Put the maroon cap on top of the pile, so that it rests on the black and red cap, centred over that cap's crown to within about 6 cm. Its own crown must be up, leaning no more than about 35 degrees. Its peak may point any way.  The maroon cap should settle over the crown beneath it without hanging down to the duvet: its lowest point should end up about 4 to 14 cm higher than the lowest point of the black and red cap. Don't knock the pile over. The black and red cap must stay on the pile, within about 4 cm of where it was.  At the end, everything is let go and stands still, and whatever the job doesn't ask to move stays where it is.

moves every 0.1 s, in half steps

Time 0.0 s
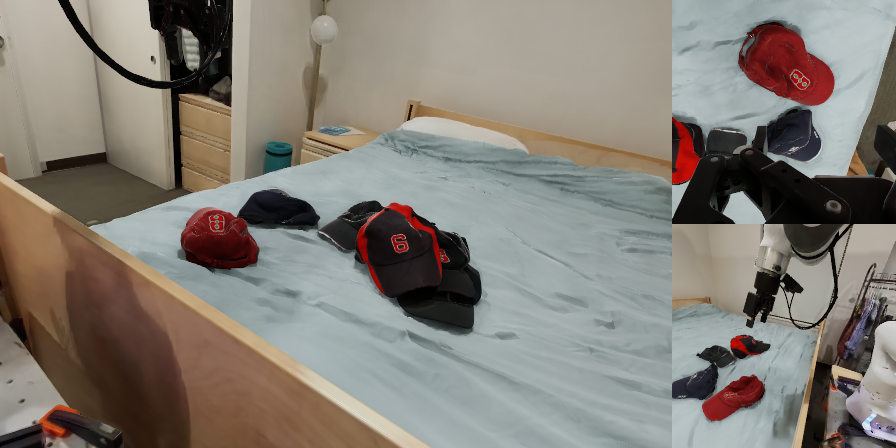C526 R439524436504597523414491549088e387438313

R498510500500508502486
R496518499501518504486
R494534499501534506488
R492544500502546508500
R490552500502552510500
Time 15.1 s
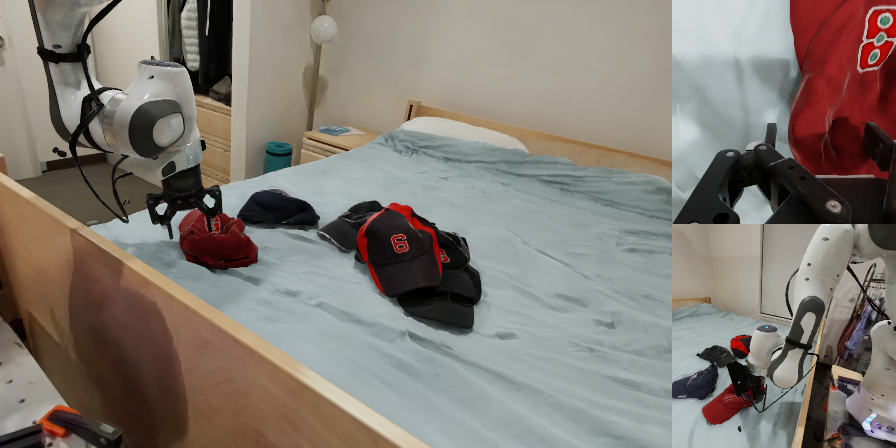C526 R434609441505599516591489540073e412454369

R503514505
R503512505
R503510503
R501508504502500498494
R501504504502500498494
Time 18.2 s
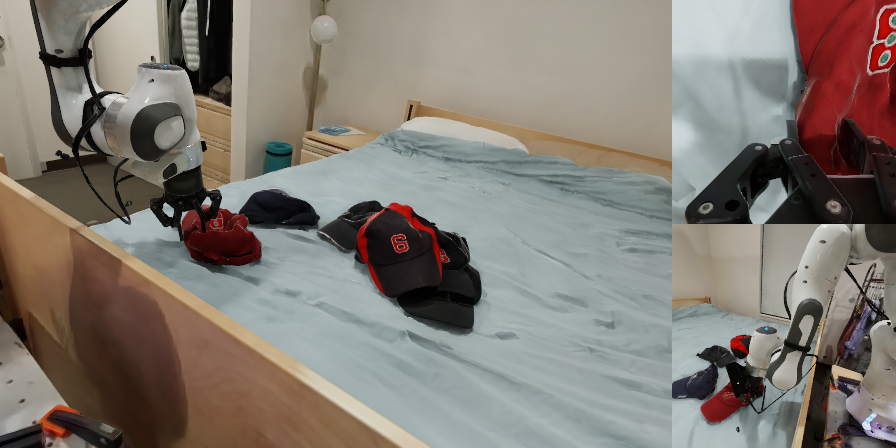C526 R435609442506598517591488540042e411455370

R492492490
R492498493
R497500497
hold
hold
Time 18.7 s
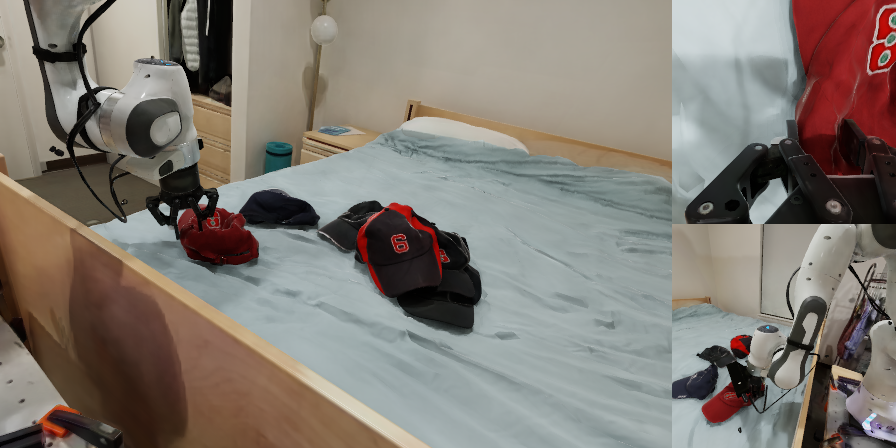C526 R434608441505599516591488540042e411454369

R501502504
R501502504
R501502504
R501502504
R501502504
R501502504
R501502504
R501502504
R501502504
R501502504
R501502504
R500504502
R500504502
R500504500
R500504500
R492494493
R483482487
R473458481
R468434474
R479394468
R492360463
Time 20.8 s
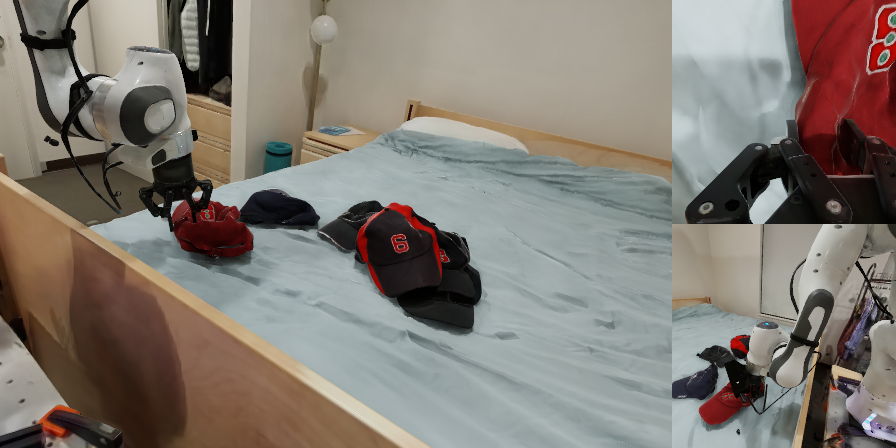C526 R430604441505599516591489540042e408451366

R527346463
R552344466
R586366471502494500490
R609388474502490500490
R613420482502486498490
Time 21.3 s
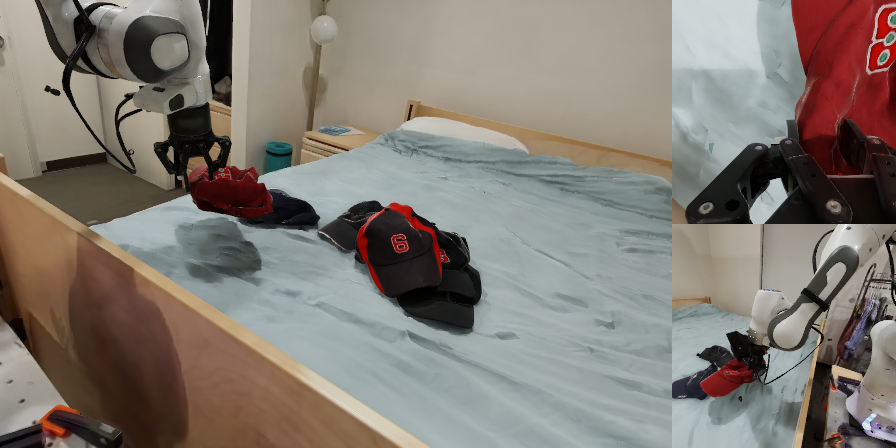C526 R442578439506598516591488540042e405442346

R610444490500484498490
R600460497500484500490
R595472502500482500490
R597478505500482500490
R600484507500482500490
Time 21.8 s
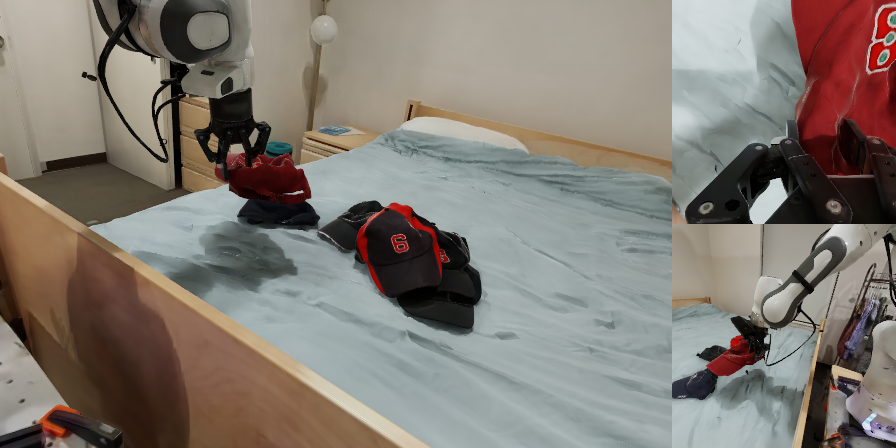C526 R460570439506598517587487547042e407441343

R604492508500484500490
R606496509500484500490
R606498509498484500490
R606500509498482500490
R609502511500482502490
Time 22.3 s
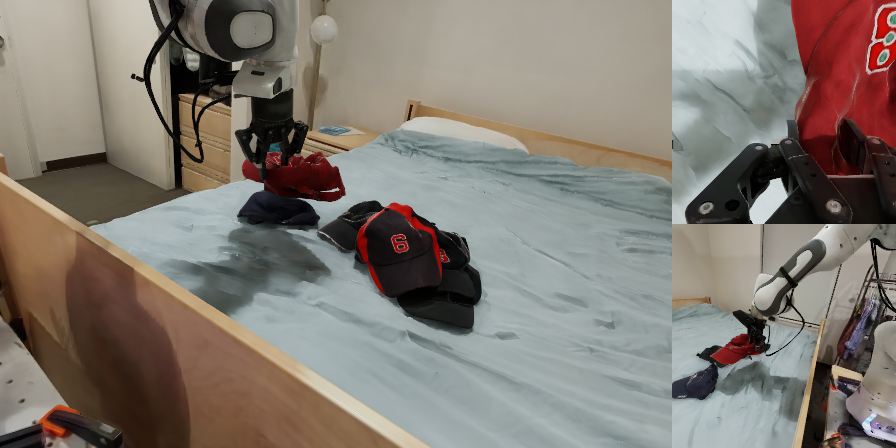C526 R478568439505598517583486554042e413444348

R609502511500482502490
R611504511500484502490
R611506511500484500490
R609506511500484500490
R609508511500482500490
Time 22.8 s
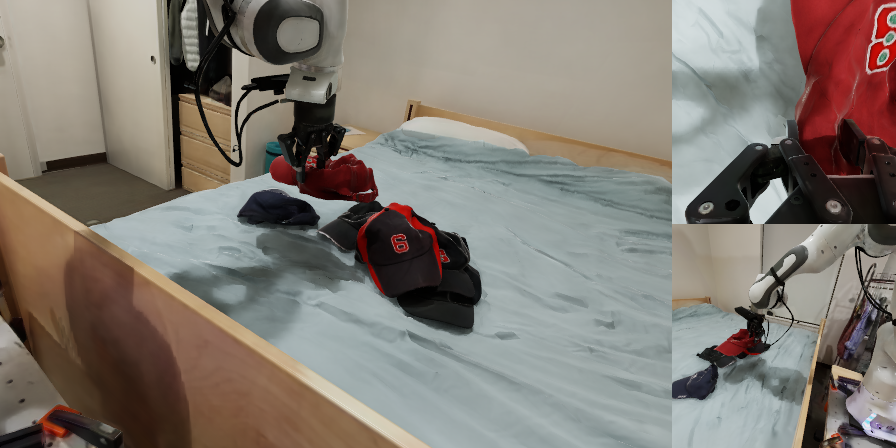C526 R497567440504598517579486560042e421448353

R610508509500482500490
R610508509502482500490
R612510508502484502490
R613510510502484502490
R613512510500484502490e560558540
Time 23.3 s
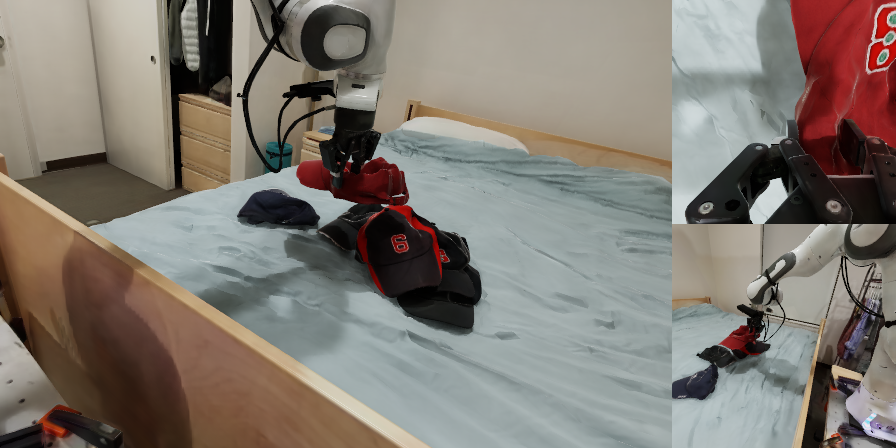C526 R515568441503598517574486566042e430455358

R613512512502482500490e562562540
R613512512502482500490
R607512511502484500490
R588512509502486500490
R577512508502488500490
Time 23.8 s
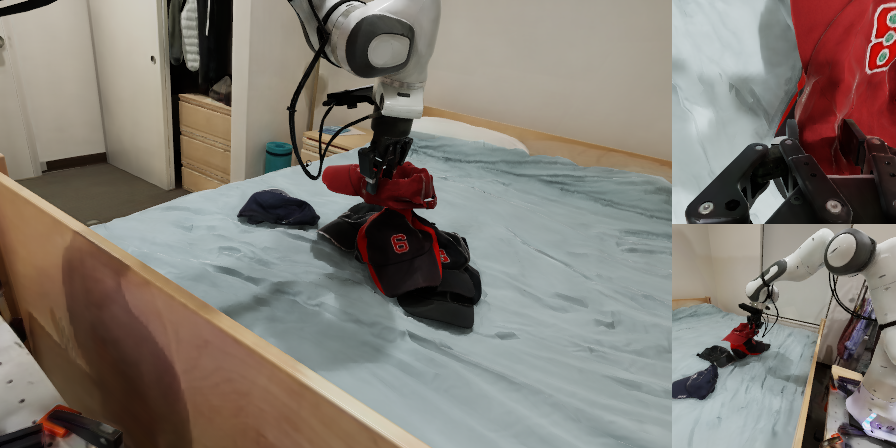C526 R531569441502599517569486571042e438463363

R567510508502488500490
R559508508502488502490
R553506507502490502490
R548506504502492502490
R538506504502492500490
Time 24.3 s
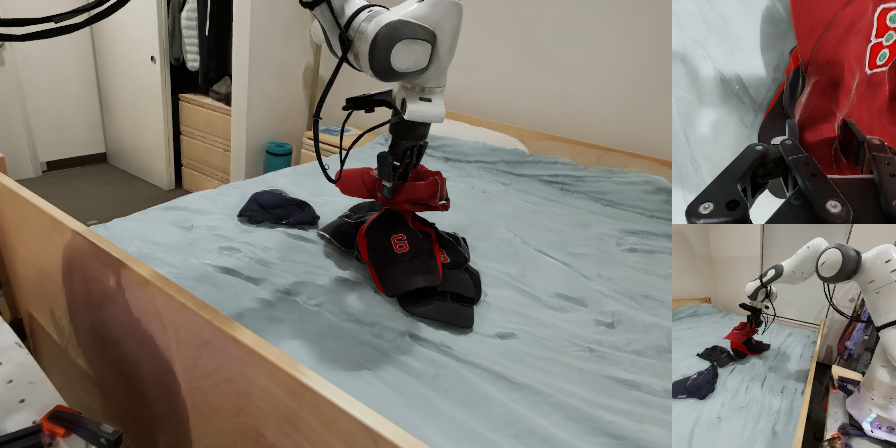C526 R539569442501599517567487573042e443469365

R531506503502492500490
R529506504502492500490
R531504501502492502490
R534504499502492502490
R533506499504494499490
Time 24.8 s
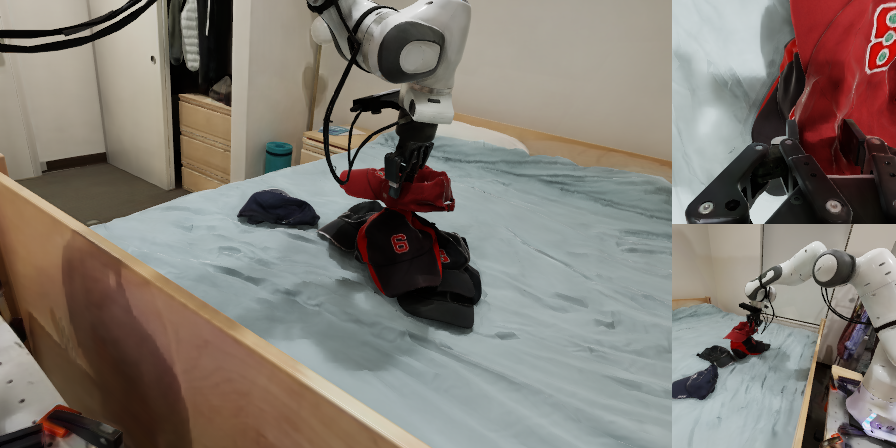C526 R542569442501599516565487575042e445472365

R527506500504494499490
R519506502504494501490
R515504503504494501490
R513504501504494501490
R512504499
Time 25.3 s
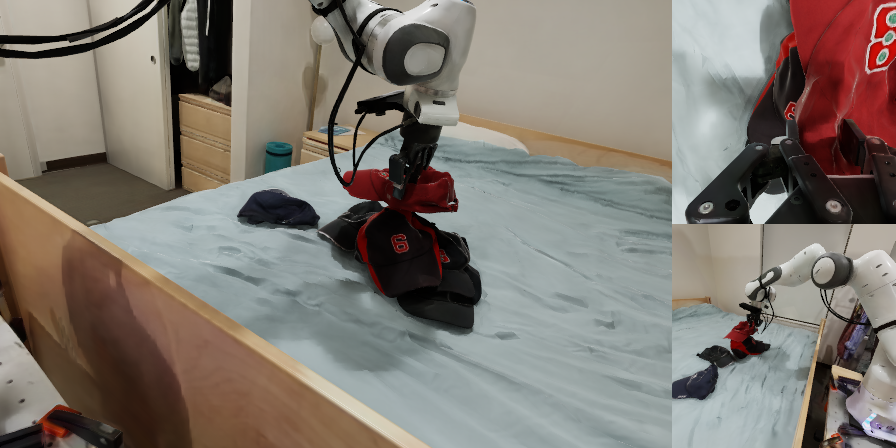C526 R544570442501599517564486575042e447473366

R510504500
R506502499
hold
hold
hold
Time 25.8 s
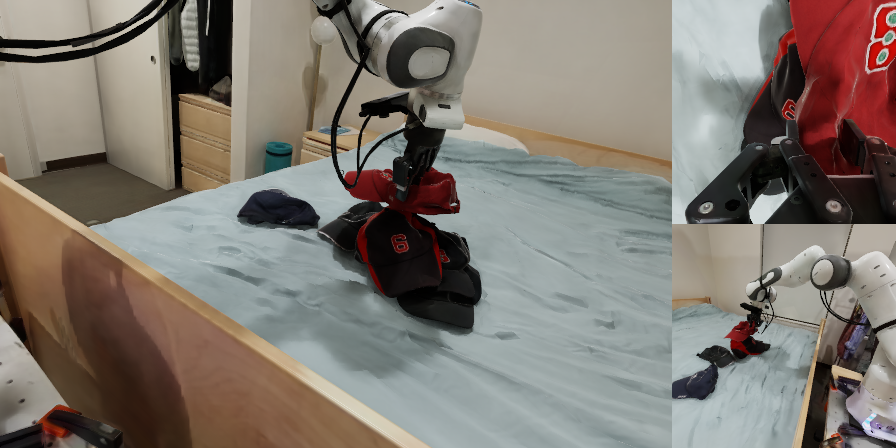C526 R545570442500598518563485576042e448474365

hold
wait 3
R508516498
R514530499
R520540500
R521534502
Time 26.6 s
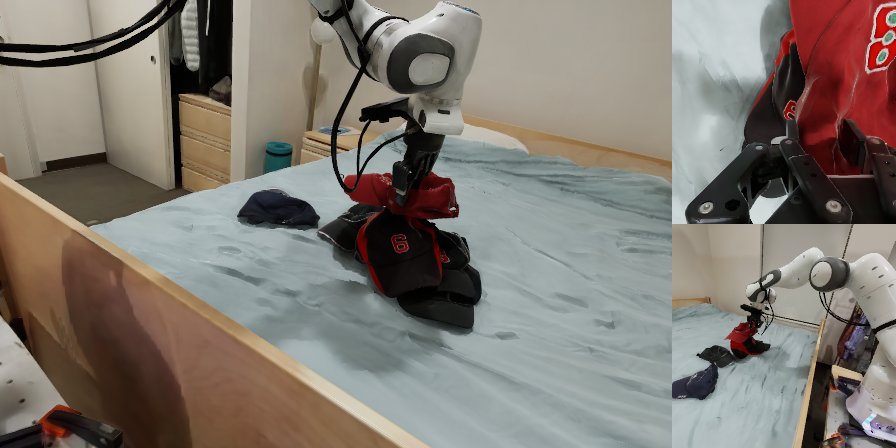C526 R546573442500598518563486576042e449476366

R517532502
R513526505
R511522506
R511520506
R512520508
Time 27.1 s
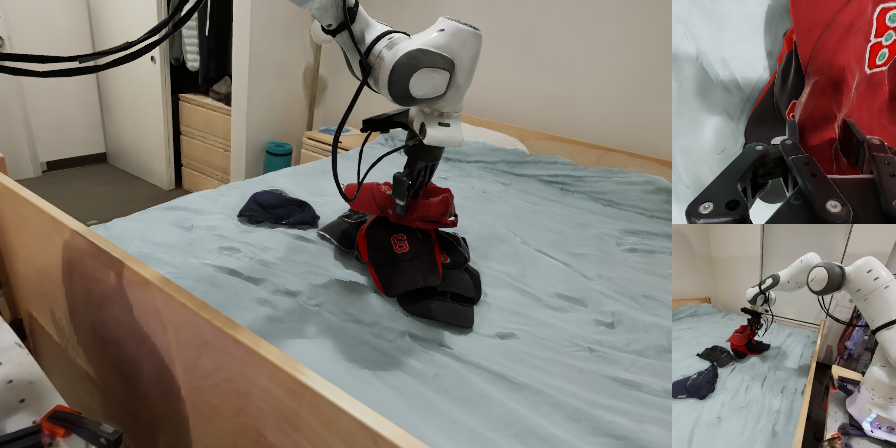C526 R546578442499599517563488576042e450478367

R511520506
R511518506
R511514506
R511510506
R510506506
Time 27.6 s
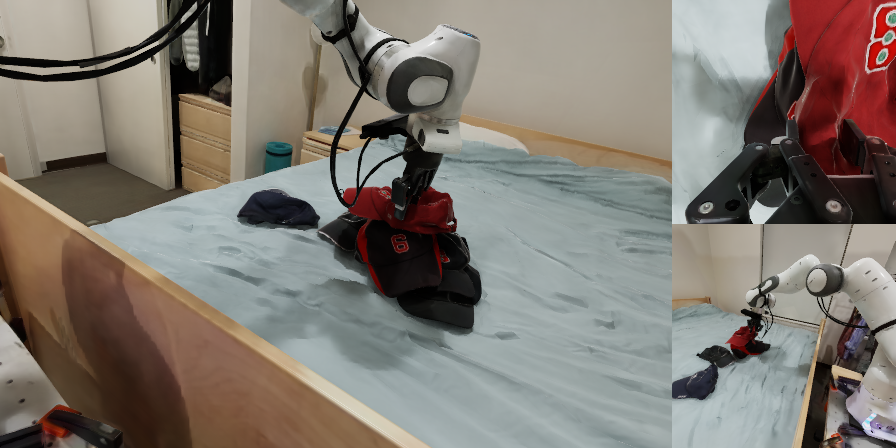C526 R546581442499599517563488576042e451480367

R510504506
R510504506
R510504506501502496526
R509504504502502498526
R505502503500500498526
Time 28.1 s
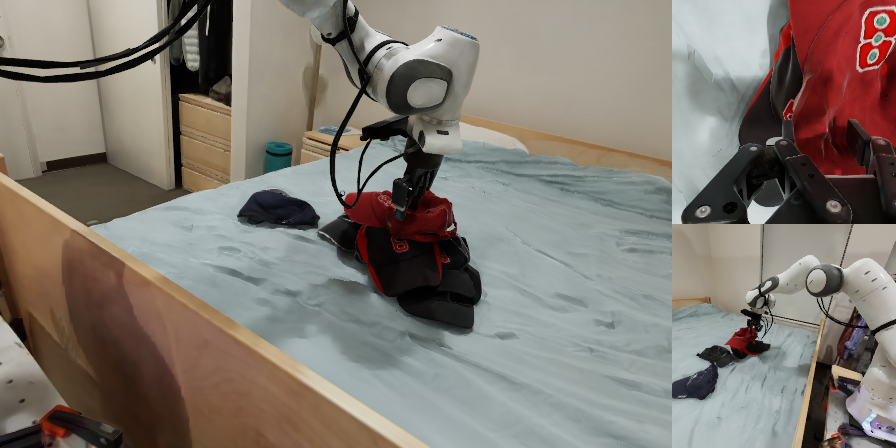C526 R547581442500598518563486576052e451480367

R502502502500500498519
R500502502500500500511
hold
hold
hold
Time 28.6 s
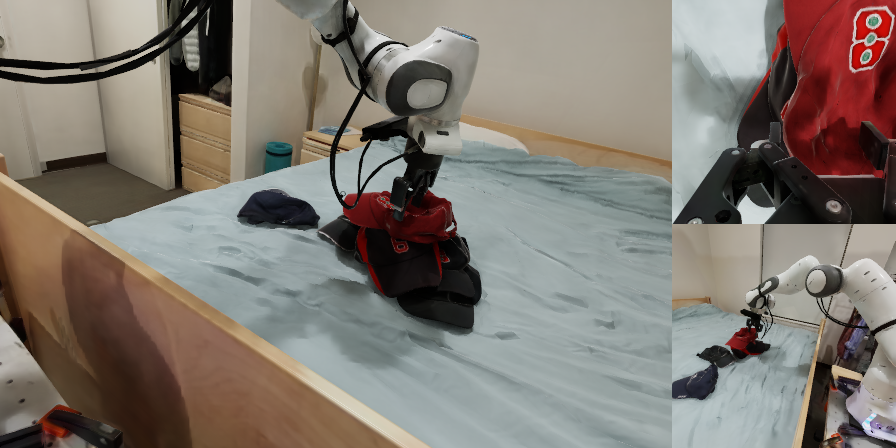C526 R548581443501598518563486576068e451480367

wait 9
R499482494
R500464490
R499434484
R495408477
R492382471498500500520
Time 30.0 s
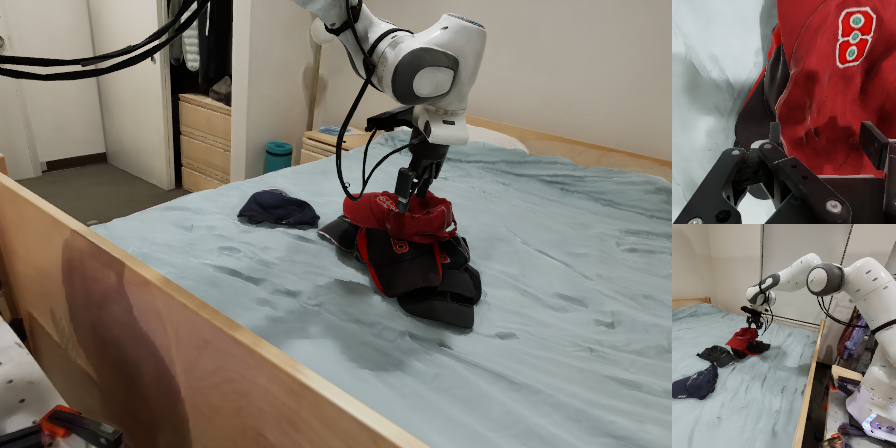C526 R549574443501598519563485576069e451478366

R488368464496500501520
R486378464496500501518
R486394464496502501509
R487434470
R489468476494502499500
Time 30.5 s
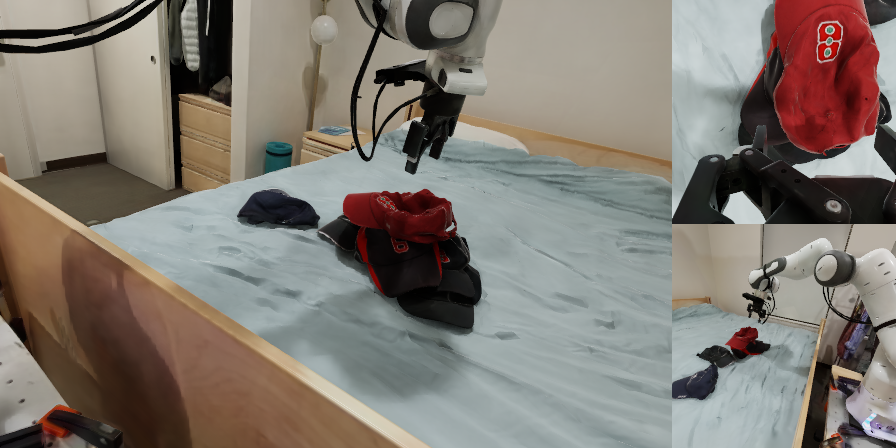C526 R549555440500598521563484576088e447471362

R489490480494502499500
R488500484494502499500
R488502484494502501500
R488502484494502501500
R489500486
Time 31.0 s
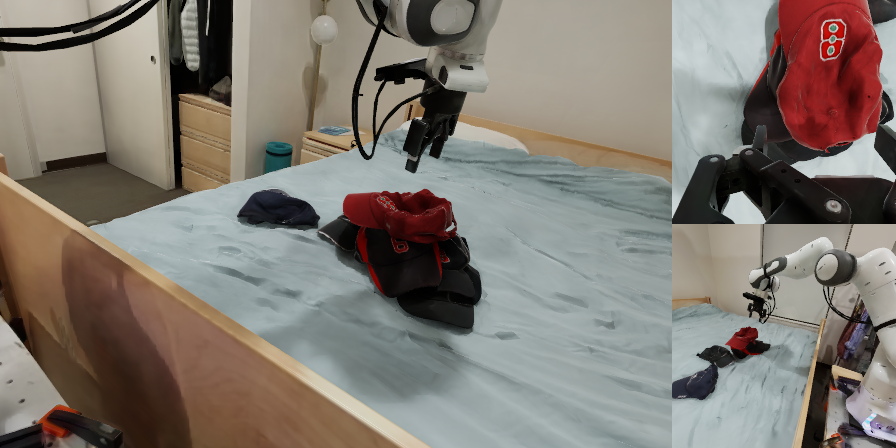C526 R549555438500598519563485576088e447470362

R492498490
R492494493
R493494495
R493494497
R496498499
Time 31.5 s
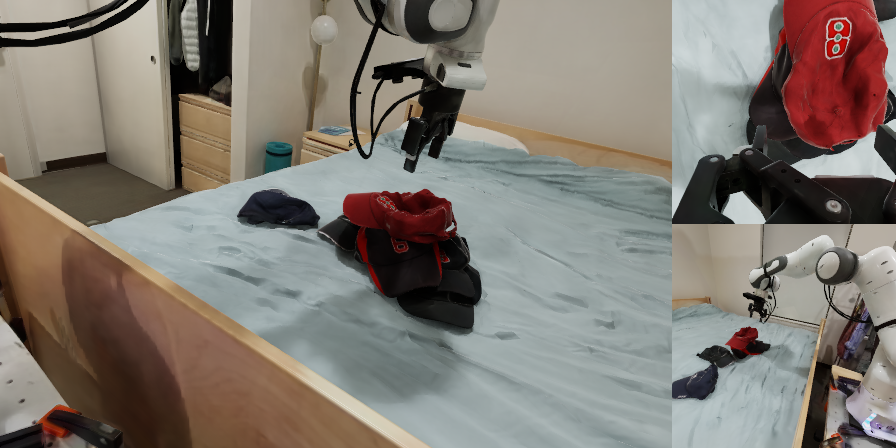C526 R547554437500598518563486576088e446469362

hold
hold
R502502502
R504502501
R505500503
R505500503
R505500503
R505500503
R505500503
R505500503
R505500503
R505500503
R505500503
R505500503
R503500503
R502502502
R502502502
R502504502
R502504502
R502502502
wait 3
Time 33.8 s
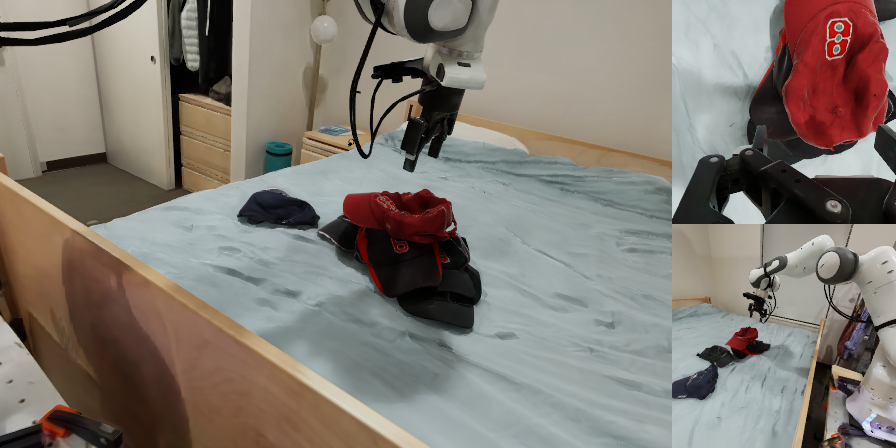C526 R547554437500598518563486576088e446469362

done
